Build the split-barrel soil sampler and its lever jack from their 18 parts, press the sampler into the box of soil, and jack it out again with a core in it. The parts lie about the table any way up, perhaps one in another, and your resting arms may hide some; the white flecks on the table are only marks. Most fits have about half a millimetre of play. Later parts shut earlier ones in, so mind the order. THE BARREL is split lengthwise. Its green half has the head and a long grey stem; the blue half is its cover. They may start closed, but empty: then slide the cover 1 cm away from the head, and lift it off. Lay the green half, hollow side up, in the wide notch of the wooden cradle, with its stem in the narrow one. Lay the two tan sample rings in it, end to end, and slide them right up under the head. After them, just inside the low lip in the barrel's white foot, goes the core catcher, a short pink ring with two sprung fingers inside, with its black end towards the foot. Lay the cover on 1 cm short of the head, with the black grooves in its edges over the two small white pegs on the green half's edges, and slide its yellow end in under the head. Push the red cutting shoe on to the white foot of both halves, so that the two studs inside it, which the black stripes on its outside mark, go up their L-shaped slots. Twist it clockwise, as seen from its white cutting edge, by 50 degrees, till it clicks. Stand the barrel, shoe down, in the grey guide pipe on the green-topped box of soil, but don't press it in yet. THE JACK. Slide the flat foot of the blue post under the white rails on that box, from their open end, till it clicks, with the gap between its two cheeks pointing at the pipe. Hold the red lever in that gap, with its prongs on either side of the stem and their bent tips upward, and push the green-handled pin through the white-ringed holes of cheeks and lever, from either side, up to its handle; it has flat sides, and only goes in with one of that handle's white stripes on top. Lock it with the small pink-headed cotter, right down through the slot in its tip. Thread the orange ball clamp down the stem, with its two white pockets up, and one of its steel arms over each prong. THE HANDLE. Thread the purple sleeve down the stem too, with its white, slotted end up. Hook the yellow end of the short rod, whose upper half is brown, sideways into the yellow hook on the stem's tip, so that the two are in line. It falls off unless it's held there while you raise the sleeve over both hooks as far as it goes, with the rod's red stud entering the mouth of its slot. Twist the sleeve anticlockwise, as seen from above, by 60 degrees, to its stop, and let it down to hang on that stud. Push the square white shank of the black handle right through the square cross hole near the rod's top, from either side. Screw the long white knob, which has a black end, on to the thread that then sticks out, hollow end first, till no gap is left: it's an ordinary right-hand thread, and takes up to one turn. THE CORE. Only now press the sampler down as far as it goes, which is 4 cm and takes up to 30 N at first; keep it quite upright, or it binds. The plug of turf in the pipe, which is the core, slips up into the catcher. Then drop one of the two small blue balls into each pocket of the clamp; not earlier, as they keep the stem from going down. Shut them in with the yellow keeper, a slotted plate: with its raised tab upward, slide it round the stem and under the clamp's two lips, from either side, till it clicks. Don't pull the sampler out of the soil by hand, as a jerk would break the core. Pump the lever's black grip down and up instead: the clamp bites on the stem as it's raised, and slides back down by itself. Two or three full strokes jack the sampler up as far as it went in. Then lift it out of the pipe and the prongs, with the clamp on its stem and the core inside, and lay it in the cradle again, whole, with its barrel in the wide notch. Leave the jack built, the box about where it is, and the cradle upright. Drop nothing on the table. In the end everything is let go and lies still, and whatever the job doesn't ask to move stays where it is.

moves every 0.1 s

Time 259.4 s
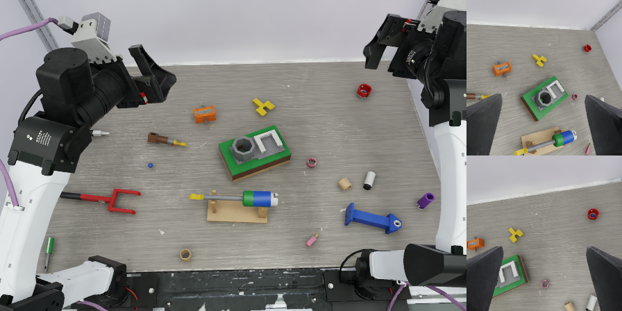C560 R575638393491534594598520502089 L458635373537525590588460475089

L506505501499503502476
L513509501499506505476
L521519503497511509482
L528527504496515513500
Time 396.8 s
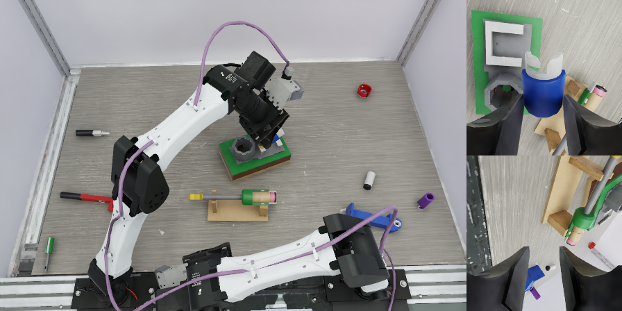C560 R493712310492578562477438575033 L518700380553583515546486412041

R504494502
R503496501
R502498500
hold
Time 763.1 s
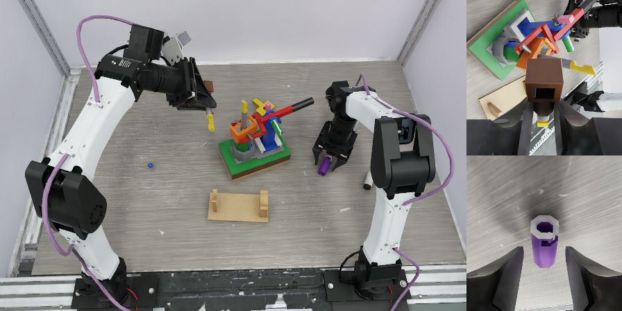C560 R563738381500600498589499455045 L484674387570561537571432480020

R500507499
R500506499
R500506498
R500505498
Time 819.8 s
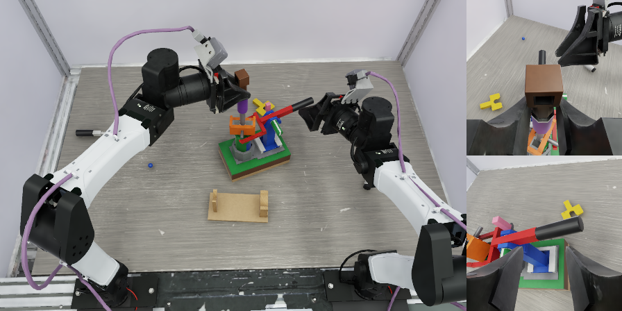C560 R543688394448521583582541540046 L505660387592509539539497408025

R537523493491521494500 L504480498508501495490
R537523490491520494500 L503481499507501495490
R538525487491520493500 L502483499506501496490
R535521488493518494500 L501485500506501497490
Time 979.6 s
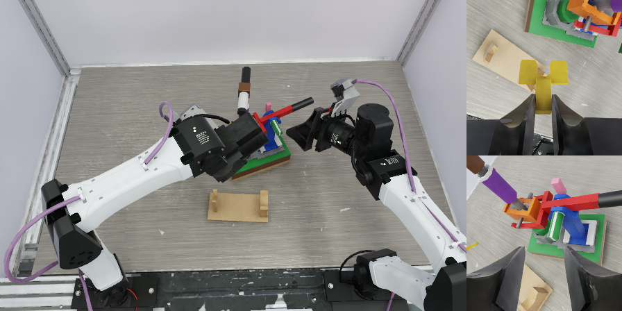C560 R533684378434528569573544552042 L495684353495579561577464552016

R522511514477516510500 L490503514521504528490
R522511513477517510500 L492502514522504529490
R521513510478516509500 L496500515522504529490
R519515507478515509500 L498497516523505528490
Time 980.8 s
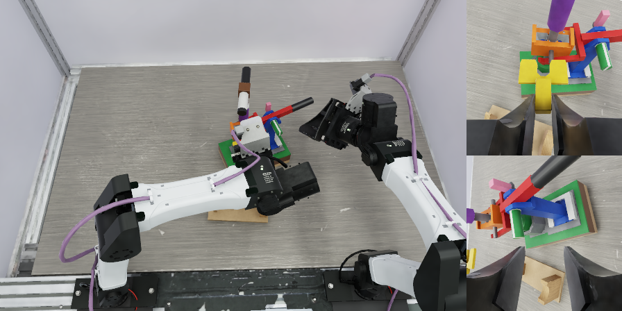C560 R543692382448548570575565512042 L506687362476531592596490528016

R503497503 L508511514511500513490
R502499502 L503512515509499511490
L501515516508499511490
L499518515507499512490
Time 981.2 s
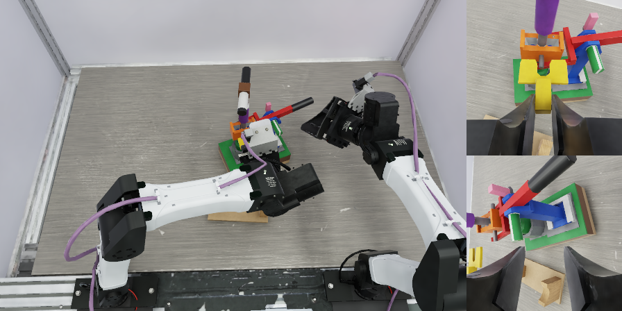C560 R544692382448548571575565511042 L508688364477525594596492525016

L498516515506498511490
R499498500 L496511514506497509490
R499498500 L494509515505497508490
R499498500 L492512515504497508490
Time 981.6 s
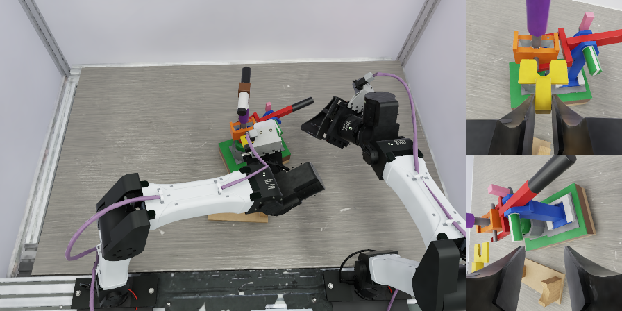C560 R544692383448548571575565511042 L510690366478523595597494524016

L491513515503497508490
L491509512503497507490
L492506509503497506490
L492506506503497506490
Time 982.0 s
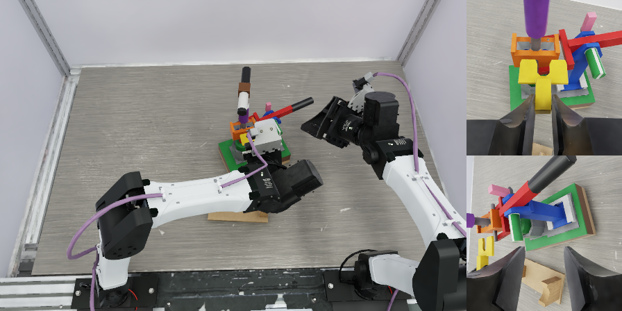C560 R544692383448548571575565511042 L509691368477522595597495524016

L491506505502497506490
L491507505502497506490
L491507505502497507490
L491506505502497506490
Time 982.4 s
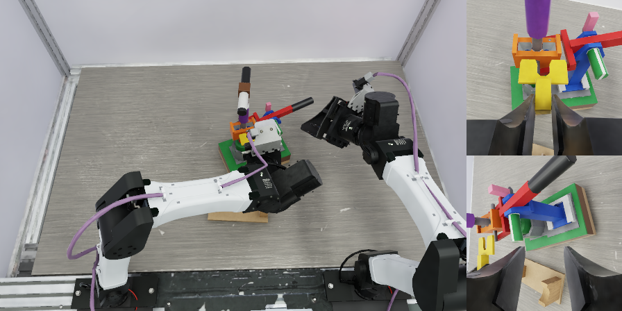C560 R544692383448548571575565511042 L508692369476521595597497525016

L493504504502498505490
L497503502501498503490
L499503501
hold
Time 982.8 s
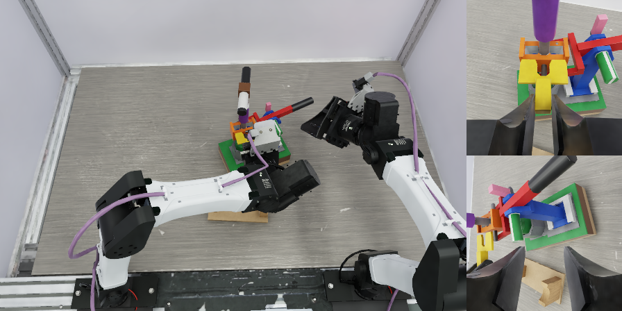C560 R544692383448548571575565511042 L507692370474519595596500527016

L502501500
hold
L502498500
L502498500
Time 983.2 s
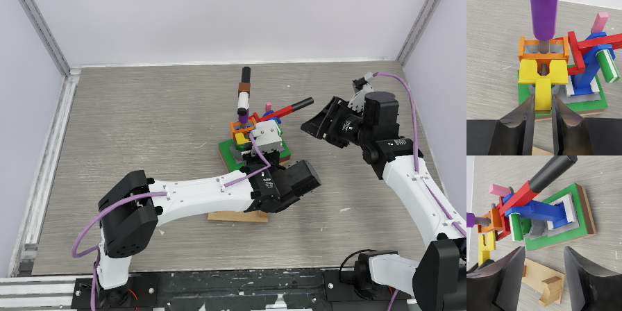C560 R544692383448548571575565511042 L507693370473519595596501527016

hold
hold
hold
hold
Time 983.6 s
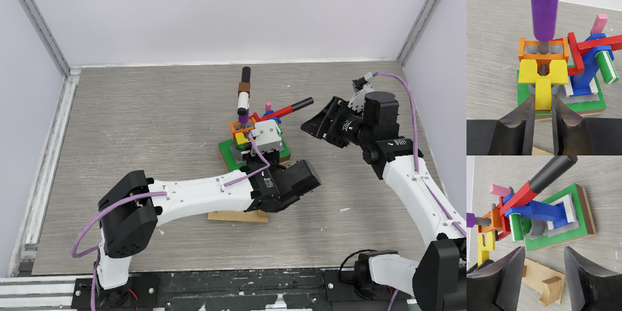C560 R544692383448548571575565511042 L507692370473519595596500527016

L501500502
L501499504500500499490
L500499506
L500500506500499499490
L500500505
L501500503
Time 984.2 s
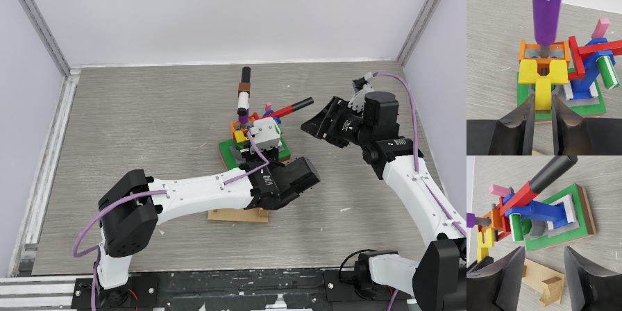C560 R544692383448548571575565511042 L506692371472519594596499528016

L501500502
L501500501
hold
hold
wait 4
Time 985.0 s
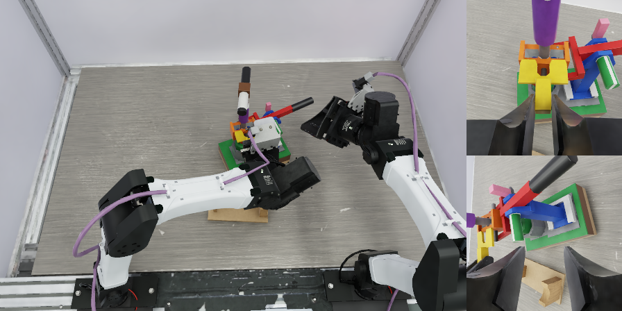C560 R544692383448548571575565511042 L507692371472519594596499528016

hold
hold
hold
L502501502
L502501503
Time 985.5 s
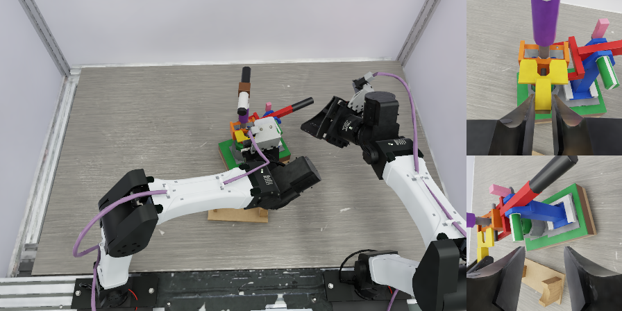C560 R544692383448548571575565511042 L507692371472519594596500528016

L502501503
L502502503
L501502503
L501502503500499499490
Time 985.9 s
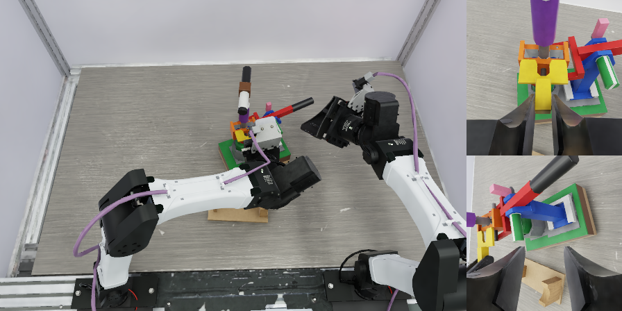C560 R544692383448548571575565511042 L507692371473518594596501528016

L500503504
L500504506
L498504505500498499490
L497504504
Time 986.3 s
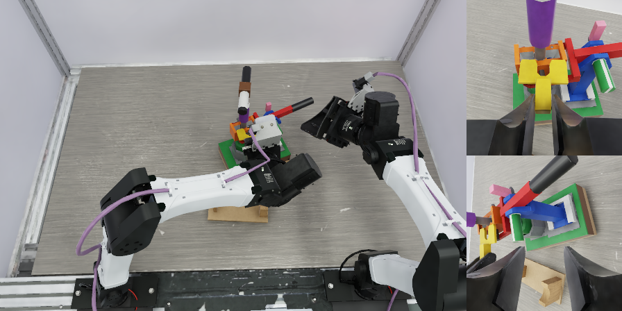C560 R544692383448548571575565511042 L508693373472519594596498528016

L496504502
L496503500
L497502498
L498501497
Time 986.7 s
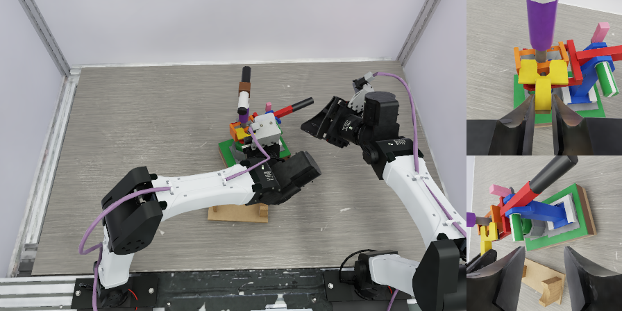C560 R544692383448548571575565511042 L507693374471519594596499529016

L498502497
L498501497
L498501497
L498501497
L498501497
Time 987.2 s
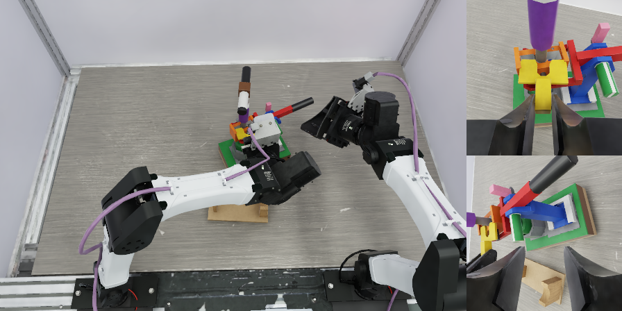C560 R544692383448548571575565511042 L507693374471519594595498530016

L498501498
L498501498
L499501498
L499501498
L499501498
L498501499
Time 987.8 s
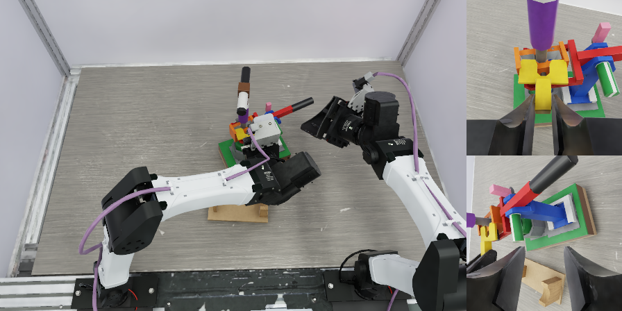C560 R544692383448548571575565511042 L507693374471519594595498530016

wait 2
L498501500
L497500501
L497500502
L497500502500499501490
L497501501
L497500501
L497500501
L497500501
L497500501
L498500501
L498500501
L498500501
L498500501
L498500501
L498500501
L498500501
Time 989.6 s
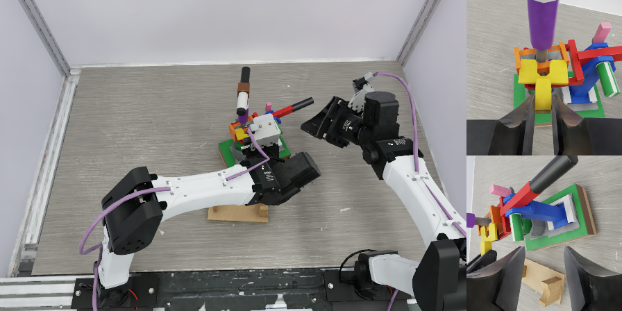C560 R544692383448548571575565511042 L507693374471519594595498530016

L498500501
L497500501
L496500501
L496500501
L496500501
L496500501
L496500501
L496500501
L496501501
L496500501
L497500500
L497500500
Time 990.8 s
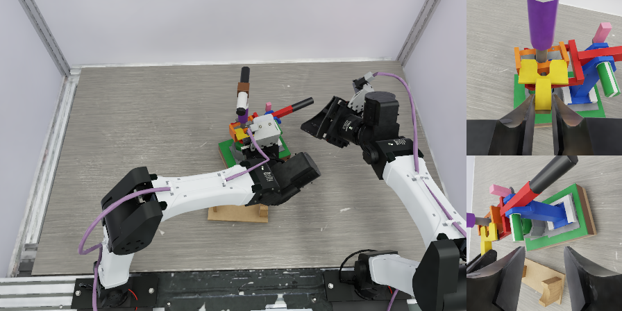C560 R544692383448548571575565511042 L507693374471518594595498530016

L497500500
L497500500
L497500500
L497500500
L498500500
L498500500
L498500500
L498500500
L498500500
L498500500
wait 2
L499500498
L501500495499501502490
L501500494
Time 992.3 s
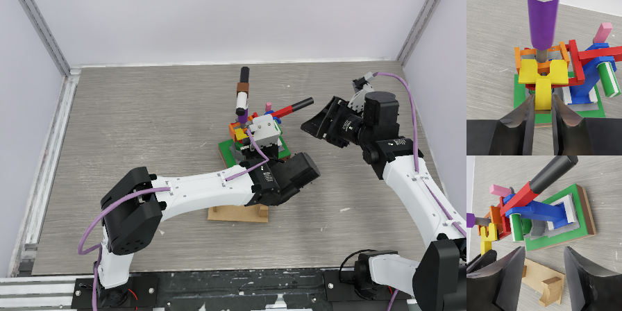C560 R544692383448548571575565511042 L506693374471519594595497530016

L501500493
L501500494
L501500494499502502490
L501500494499502502490
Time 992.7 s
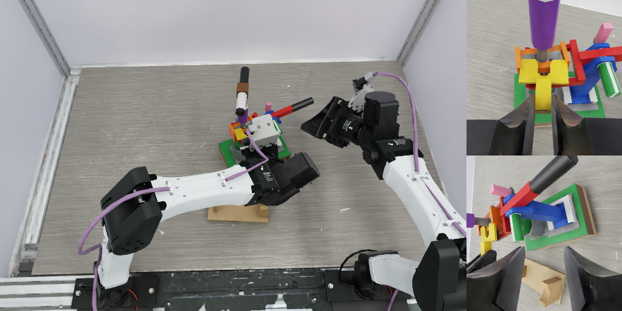C560 R544692383448548571575565511042 L506693374471519594595497530016

L501500494499502502490
L501500494499502503490
L501500494499502503490
L501500494499502503490
L502500494499502503490
L502500494499502503490
L502500494499502503490
L502500494499502503490
L502500494499502503490
L501500494499502503490
L502500492499502503490
L502500489499503503490
L502500488499503503490
L502500487499504503490
L502500487499504503490
L503500488500504503490
L504500489500503504490
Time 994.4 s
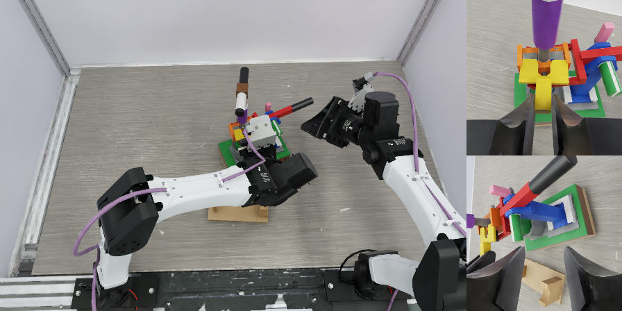C560 R544692383448548571575565511042 L506693373472519594595496530016

L504500489500503504490
L505500489500503504490
L505500489499503504490
L505500489499503504490
L505500489500503504490
L505500489500503504490
L505500489500503504490
L505500489500503504490
L505500489500503504490
L505500489500503504490
L506497491500503503490
L507495494500502502490
L505495498
L503496501500500502490
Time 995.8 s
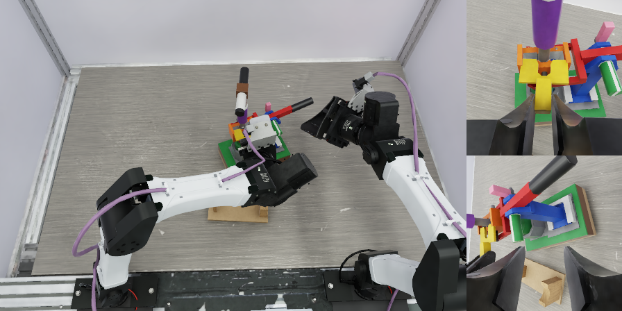C560 R544692383448548571575565511042 L505693373472520594595497529016

L503497501
L503497501
L504497501
L504498502
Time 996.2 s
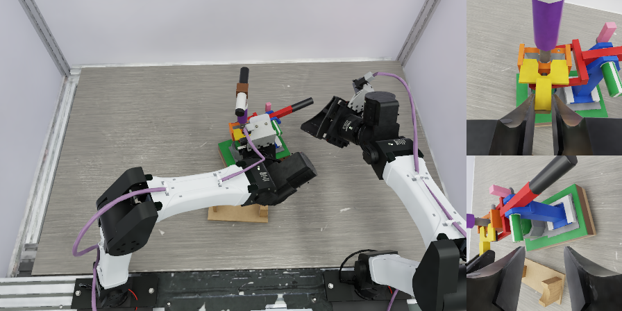C560 R544692383448548571575565511042 L505693373471520594595497530016

L504498503500500501490
L503498504
L503498506500499501490
L503499507
L502499509500498502490
L502500510
L502500510
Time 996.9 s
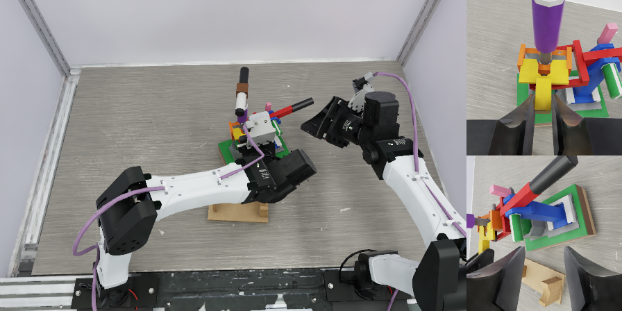C560 R544692383448548571575565511042 L505693374471521593595498530016

L502500509502498502490
L503500509502498502490
L503500509502498501490
L503500509502498501490
